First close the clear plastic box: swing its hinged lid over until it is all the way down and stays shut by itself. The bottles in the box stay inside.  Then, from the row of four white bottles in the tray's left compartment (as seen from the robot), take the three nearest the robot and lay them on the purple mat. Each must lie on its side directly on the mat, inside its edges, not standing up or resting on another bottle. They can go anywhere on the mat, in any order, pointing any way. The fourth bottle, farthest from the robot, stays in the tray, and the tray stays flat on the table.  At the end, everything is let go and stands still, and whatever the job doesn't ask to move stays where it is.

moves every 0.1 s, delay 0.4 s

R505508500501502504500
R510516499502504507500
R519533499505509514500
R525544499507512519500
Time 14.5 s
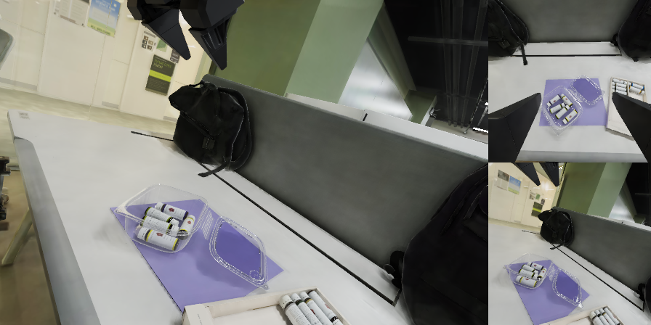C514 R482492346554559560575497434087

R531552498508514523500
R532555498508515524500
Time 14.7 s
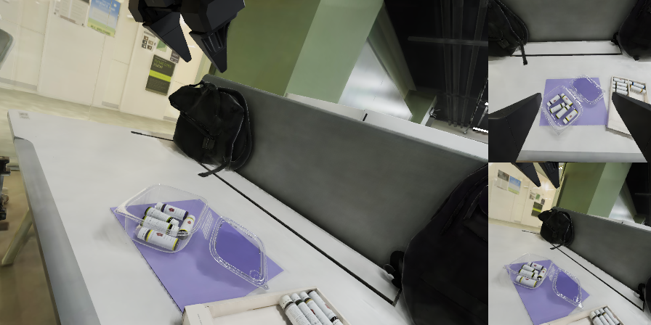C514 R483494346553560560575500433086

R532556499508515525500
R533555499508515525500
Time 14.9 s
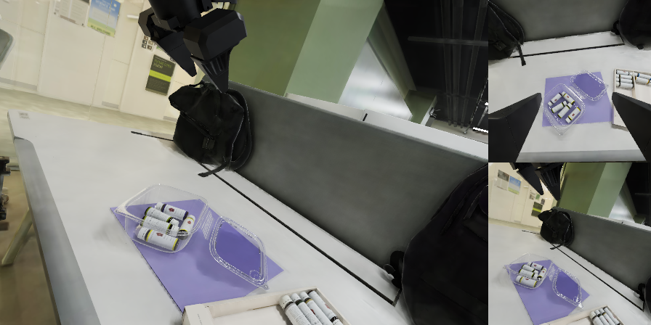C514 R487501346551563558569510428086

R532555498508515524500
R531555499508515523500
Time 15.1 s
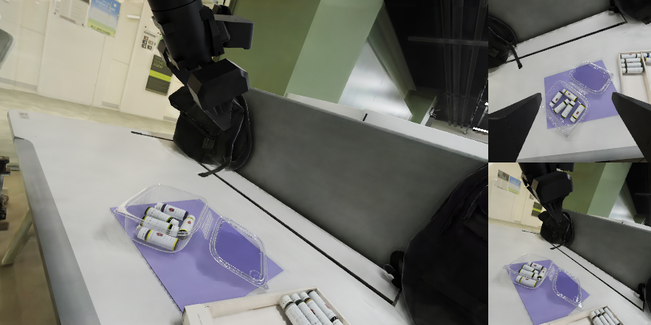C514 R493512345546568557559524423086

R526553502507512518500
R521551504506508514500
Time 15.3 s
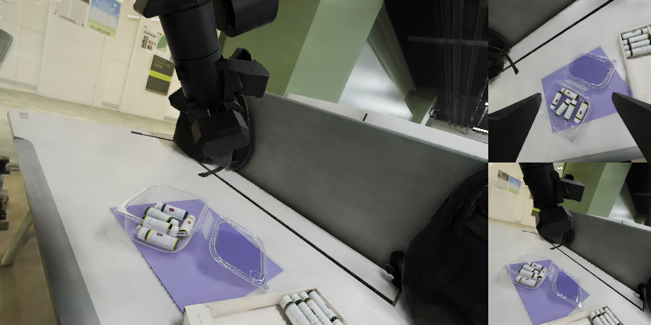C514 R500523345540573555544538418086

R515549506503505509500
R511547507502504506500
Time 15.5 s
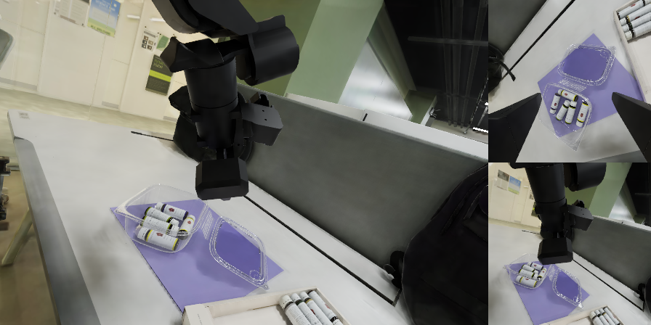C514 R506535344534576555528548417086

R507536506501502502500
R504527505
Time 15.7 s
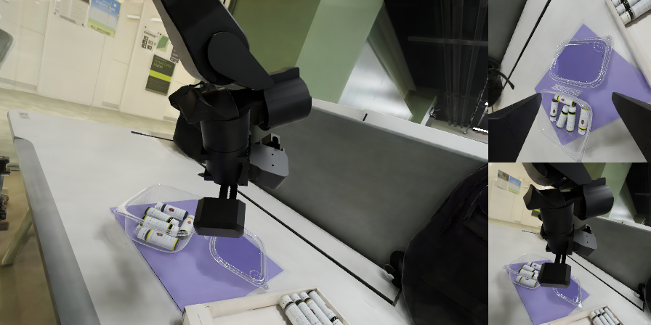C514 R511545344529578556515554417086

R502512502
R501503501
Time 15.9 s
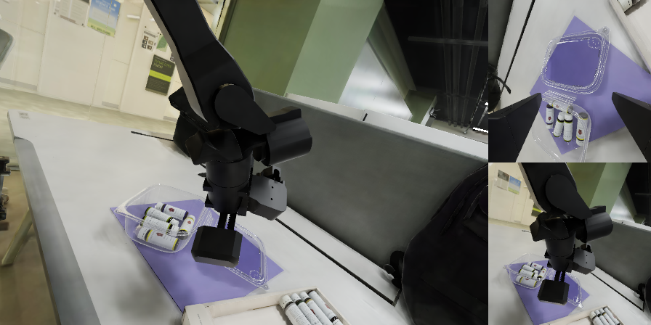C514 R513555346527578557509556418086

hold
hold
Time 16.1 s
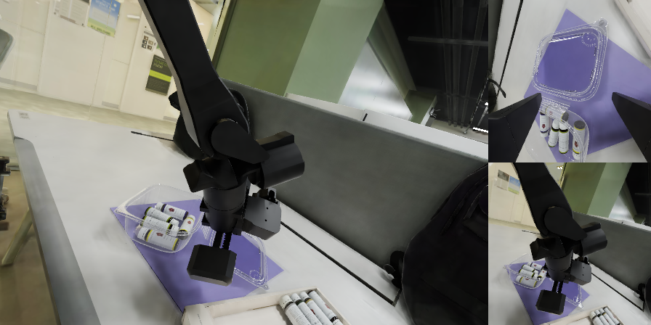C514 R514562347526578557507557418086

hold
hold
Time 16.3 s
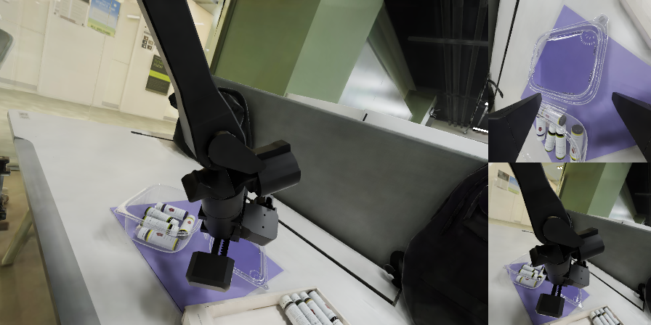C514 R514565347526578557507557418086

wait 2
R502506505
R503512509
R503515513
R504514514
R505506512501500499500
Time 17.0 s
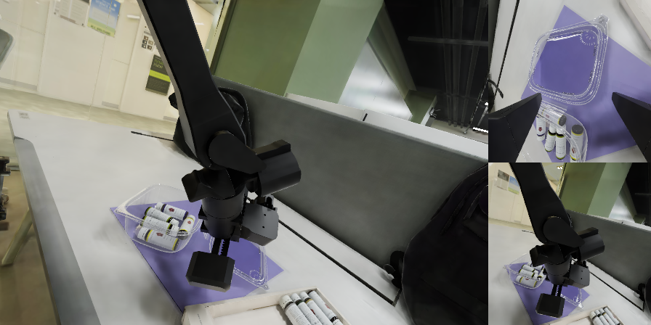C514 R515565347526578557508557418086

R504500510501499498500
R506487505503498493500
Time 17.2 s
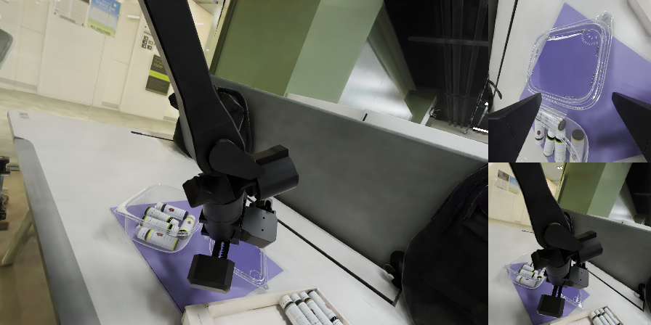C514 R515567350526578557508557418086

R507476500505498487500
R504473498508496480500
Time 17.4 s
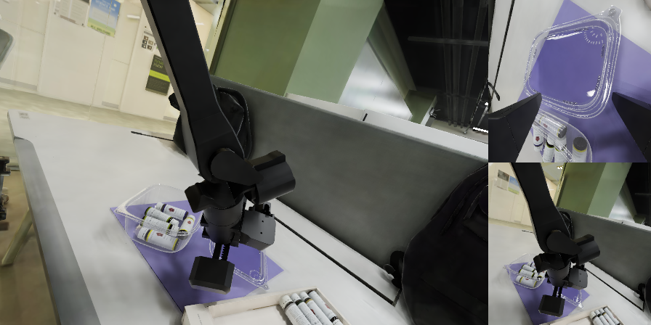C514 R516570352526578557508557418086

R501474498509496476500
R495470498503491474500
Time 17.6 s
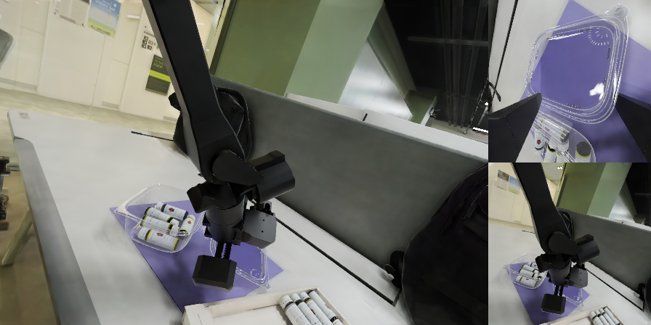C514 R517569354528577558510558419086

R491464498496486474500
R483467498490481476500
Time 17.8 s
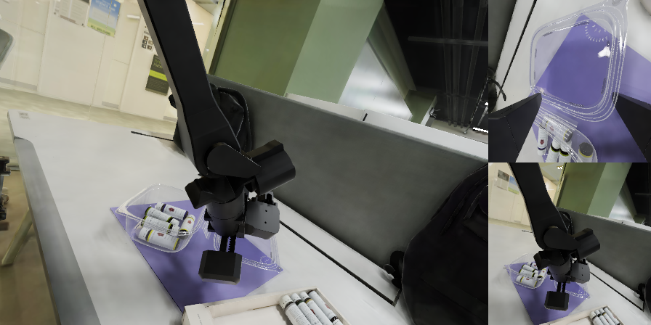C514 R518564354534571562518560422086

R476475497486479478500
R468484497484477481500
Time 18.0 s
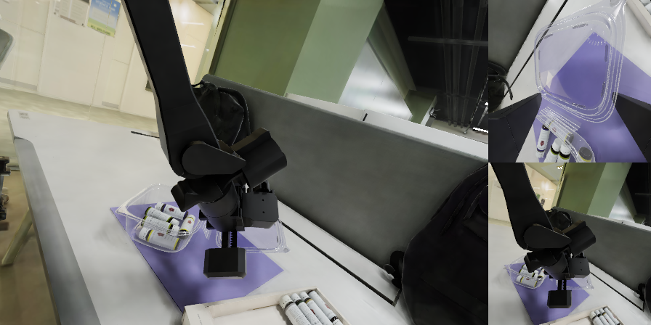C514 R519558354543560567531560426086

R465490496484477482500
R462497496485477484500
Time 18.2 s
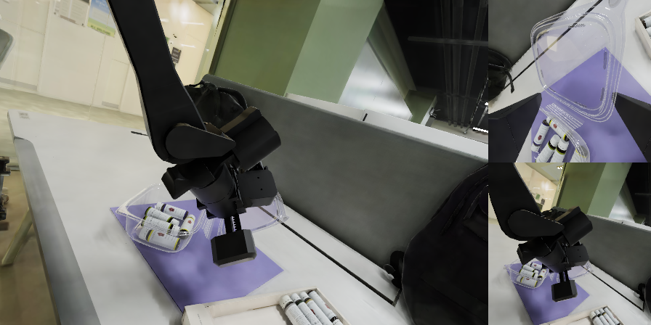C514 R516551353546555570549550429086

R460502495485476485500
R464504498487477486500
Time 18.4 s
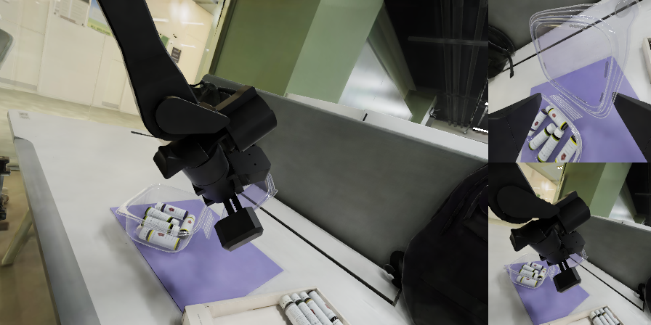C514 R511546353542556571566535434086

R468506502488478487500
R474506507490479488500
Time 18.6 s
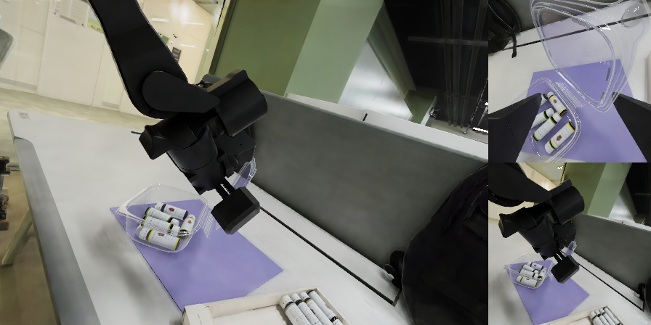C514 R504544353537559572580519443086

R478507509491479488500
R481510509492481489500
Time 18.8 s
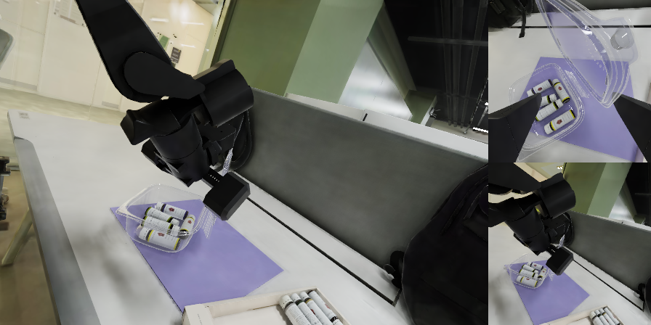C514 R496544352531562572590505457086

R482513509493482490500
R482517507494483491500
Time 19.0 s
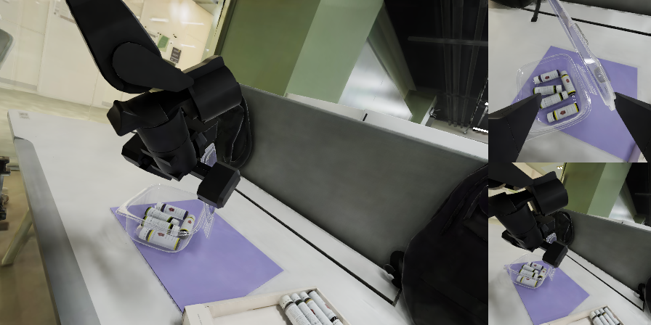C514 R490545353525565572596495471086

R483518507495484491500
R478514506496484493500
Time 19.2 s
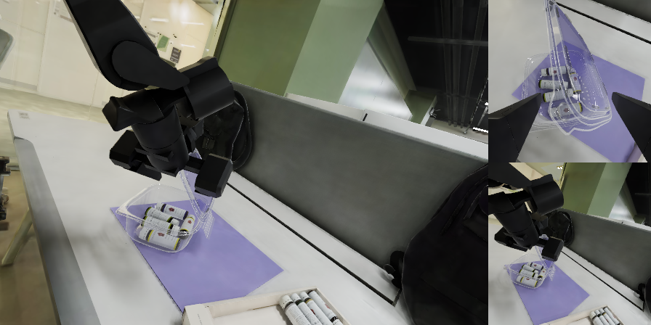C514 R485546355520567571598486486086

R472509507496484494500
R473494507496484494500
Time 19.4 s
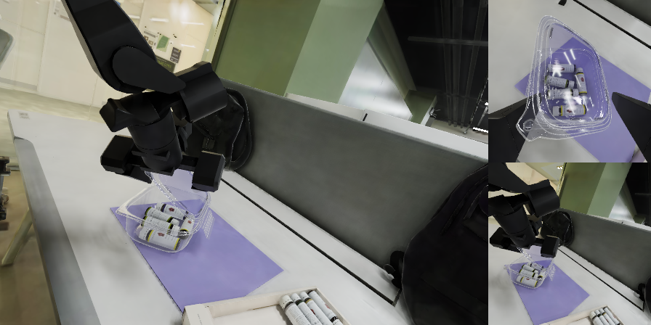C514 R482549357516569571598479499086

R476480507496484493500
R486475505496487494500
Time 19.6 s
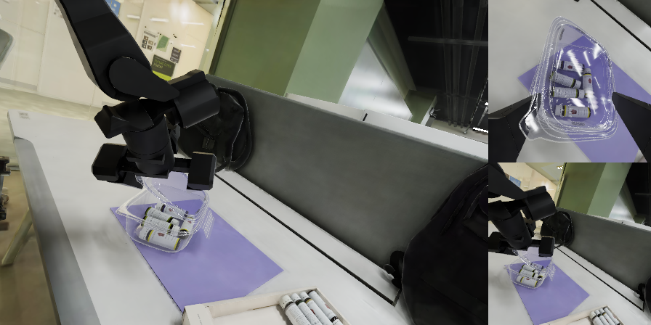C514 R478552358512570570596474511086

R492476504496489494500
R497487501498494497500
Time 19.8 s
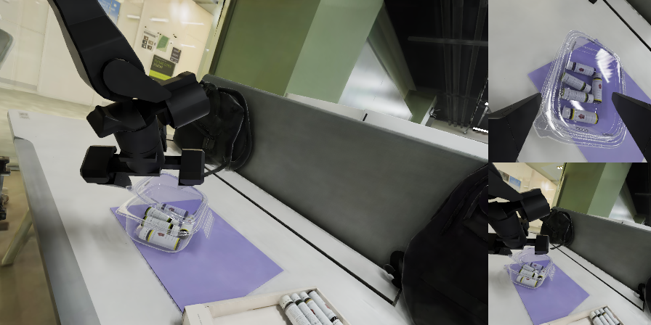C514 R472553359506572570593470522086

R499495500
hold
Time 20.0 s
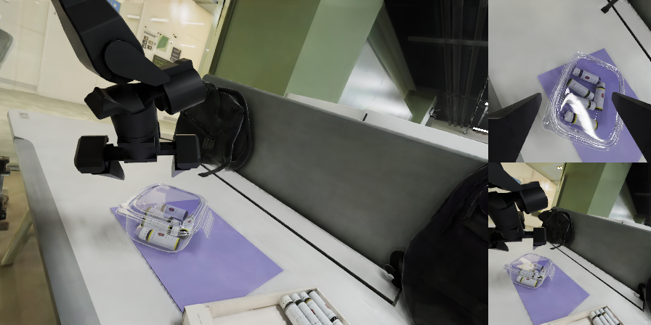C514 R468548361502573568588467533086

hold
hold
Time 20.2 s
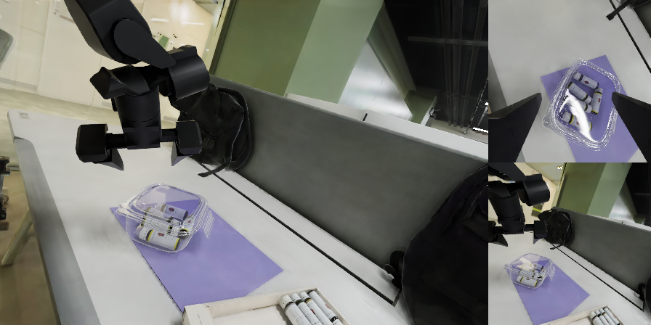C514 R467544361500575567585465540086

hold
R509501496498501499460
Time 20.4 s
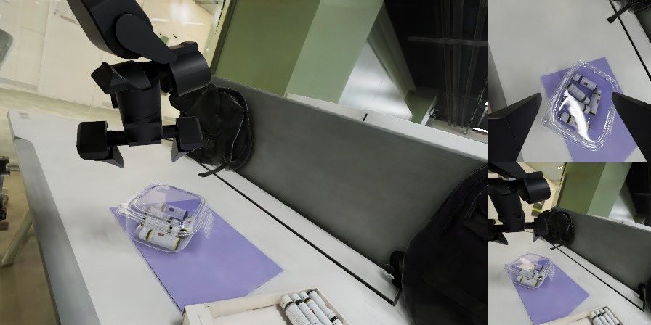C514 R467544361500575567584464541086

R518502492497502497460
R538502484494503494460
R552503479492503492481
R561504474491504490500
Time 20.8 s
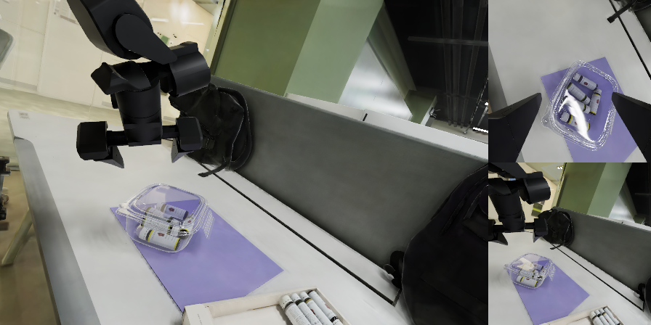C514 R467544361500575566584464541079

R562505474491503490500
R563506473491504490500
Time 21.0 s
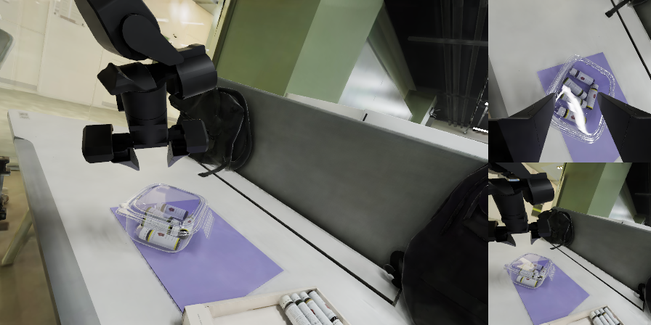C514 R472544359502576564584464540040

R563508473490504490500
R563511474490504490500
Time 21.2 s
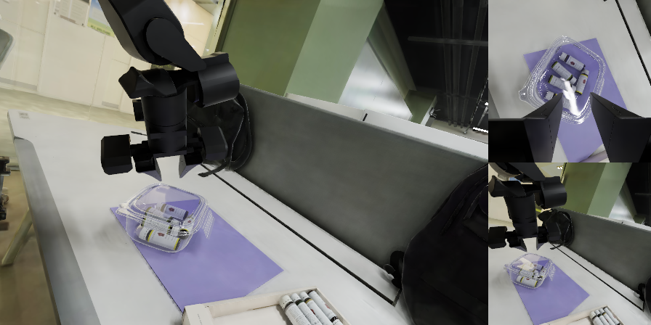C514 R483545354508580560583461540033

R563513473490503491500
R561515473491503491500
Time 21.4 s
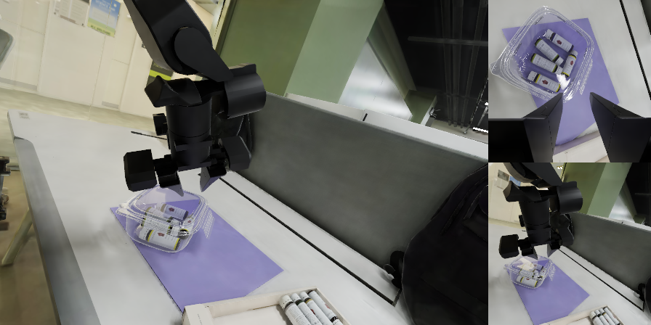C514 R495546349515582555581458541032

R561517474491504490500
R559519475491504491500
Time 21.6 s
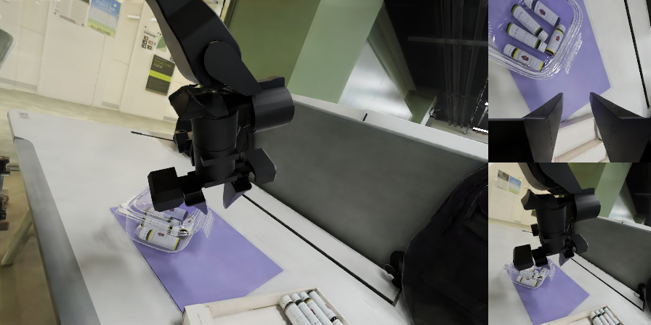C514 R507548344522585549579456542032

R556519476491504492500
R541515482494503494500
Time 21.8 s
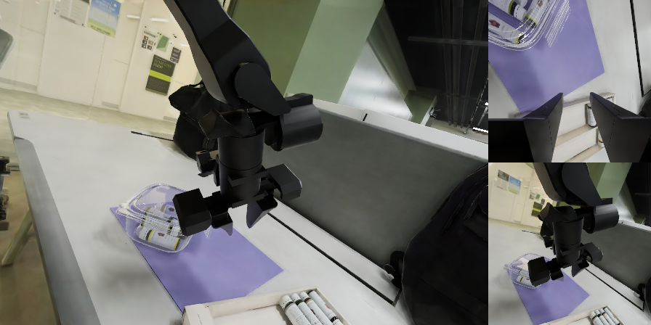C514 R520552339527586543577454543032

R529510488496502495500
R513504496498500498500
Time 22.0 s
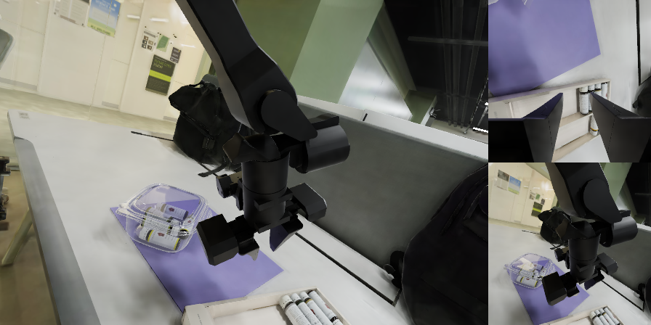C514 R531556333534587537576452544032

R504501499
hold
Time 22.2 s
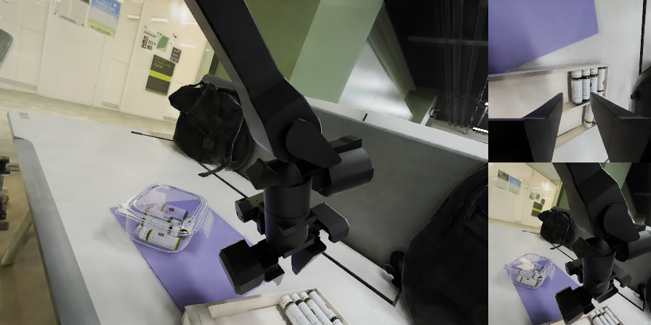C514 R542560329539587531574451545032

hold
hold
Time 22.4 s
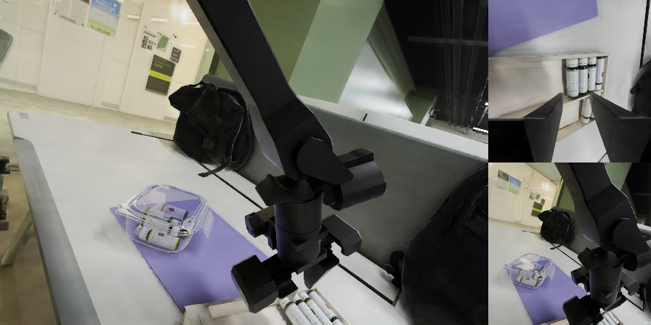C514 R546562327541586529573450546032

hold
hold
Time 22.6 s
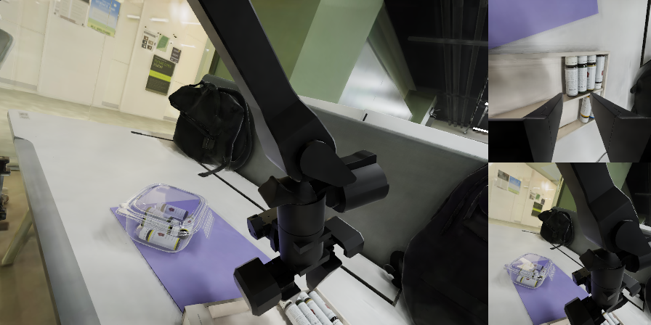C514 R547562327541586529573450546032

R504507502
R506515505
R509524507500499500500
R510529508500498500500
R510525507
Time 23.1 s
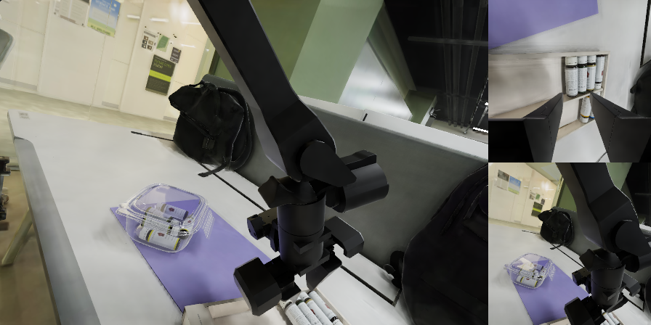C514 R547562327541586529573450546032

R509518505
R507514504
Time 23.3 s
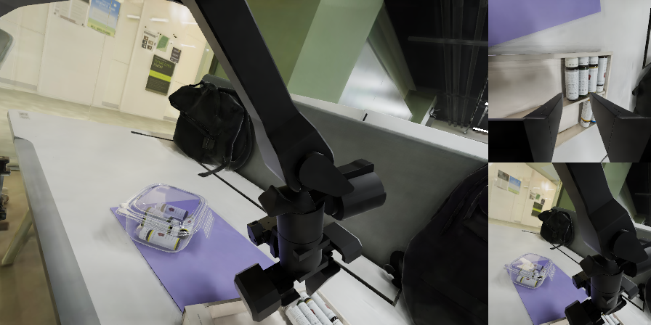C514 R548566328541586529573450546032

R505512503
R502507501
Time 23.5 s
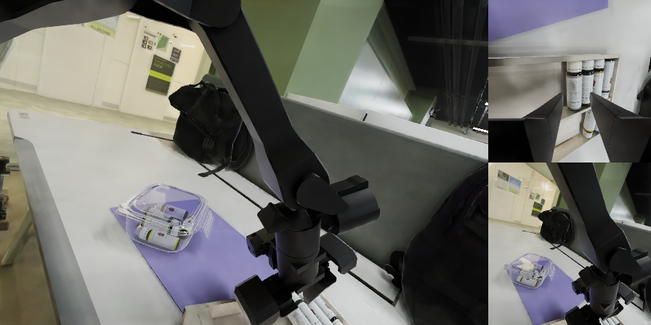C514 R550572330541586529572450547032

R501502500
hold
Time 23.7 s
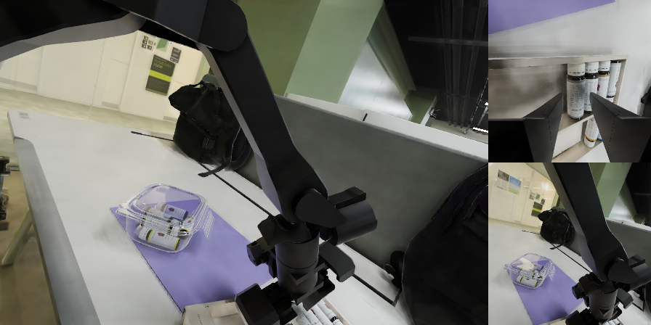C514 R552575331541586530572450548032

hold
hold
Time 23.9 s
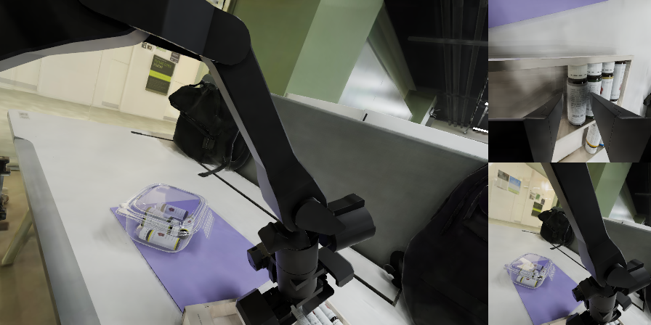C514 R552577331541586530572449548032

hold
R499501500500500500483
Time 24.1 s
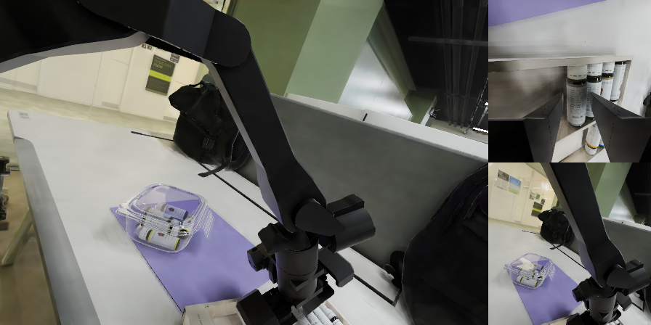C514 R553577331541586530572449548032

R499501500500500500483
R499502500500500501494
R500500500500500500495
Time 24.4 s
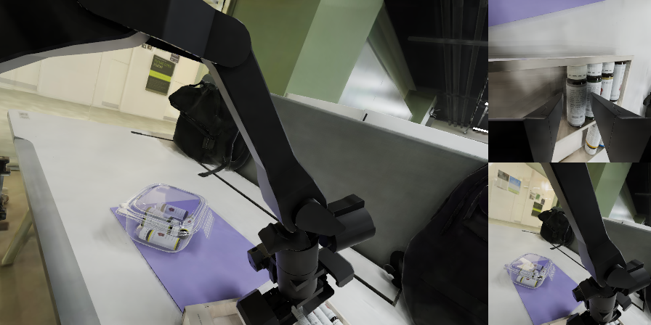C514 R553577331541586530572449548032

R498493498500500500495
R494488497500500500495
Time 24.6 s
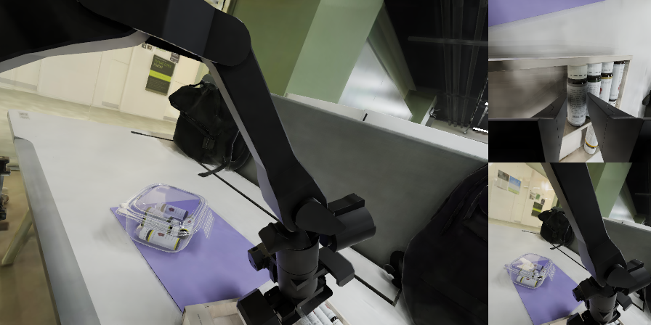C514 R553577331541586530572449548021

R493476496500500500505
R493466496
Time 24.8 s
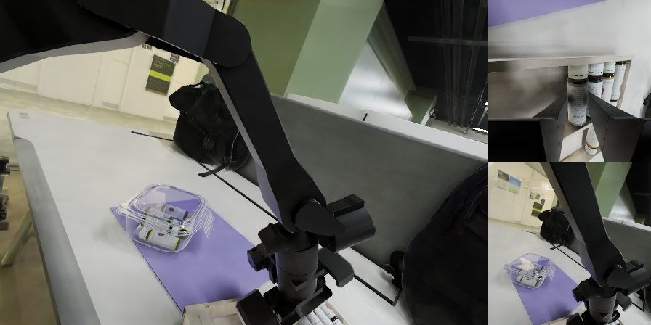C514 R553577331541586530572449548021

R495469497
R497477499
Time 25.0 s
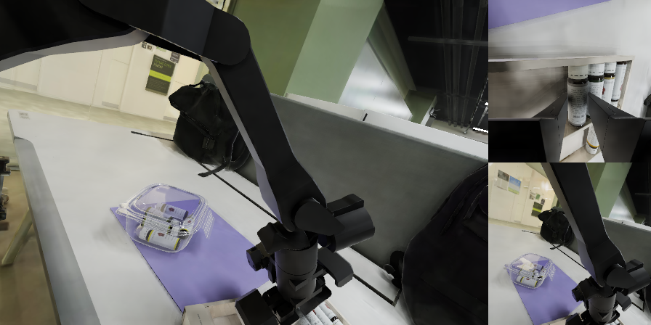C514 R552576331541587529572450548021

R499489500
R501494500
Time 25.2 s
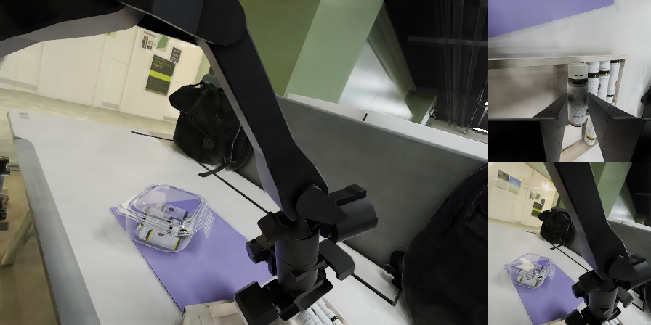C514 R550572330540587529572450548021

R501498501
R501498500
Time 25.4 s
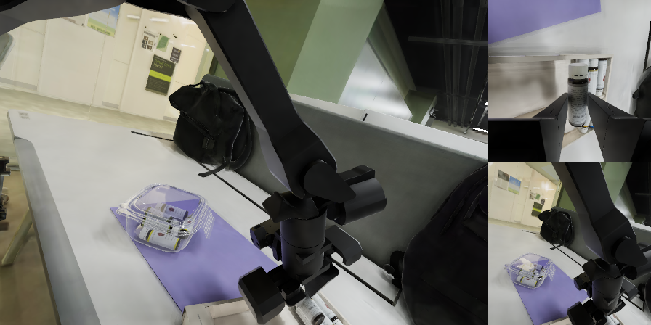C514 R549566329541587529572450548021

R501498500
R501498500
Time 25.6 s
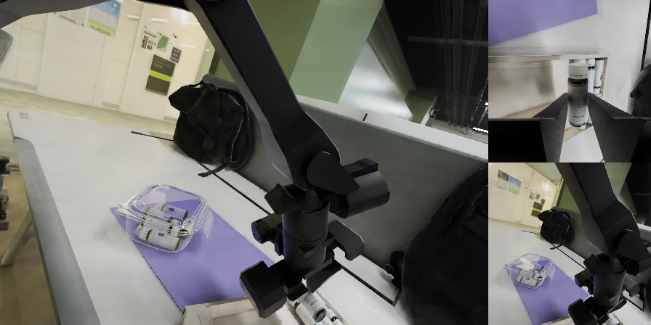C514 R549564329540587529572450548021

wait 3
R497498510499498500500
R493499520499496501500
R488498540498491503500
R484498554497488504500
R481500564496486505500
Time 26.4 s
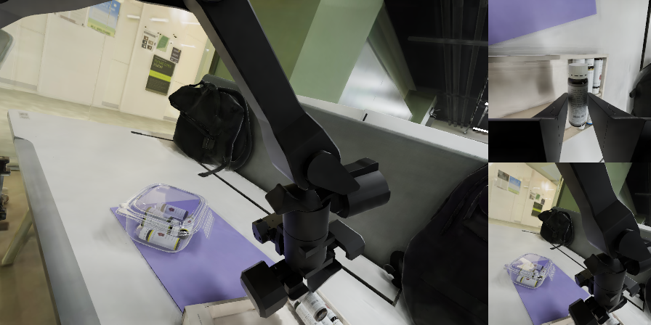C514 R549564330541586530572450548021

R480505563495486505500
R482510556496488504500
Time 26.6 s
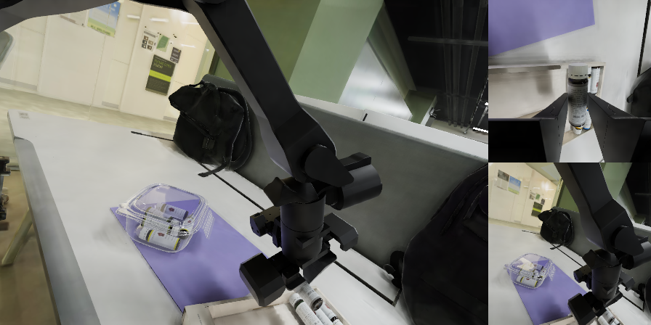C514 R548563335539587530571451551021

R485514549497489503500
R492523529498494502500
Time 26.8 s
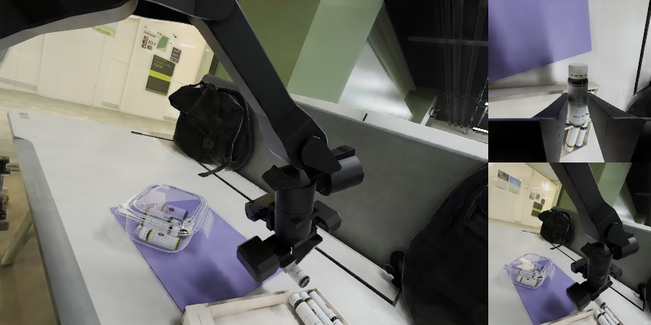C514 R544563347533589532567454558021

R496530513499497501500
R500528502
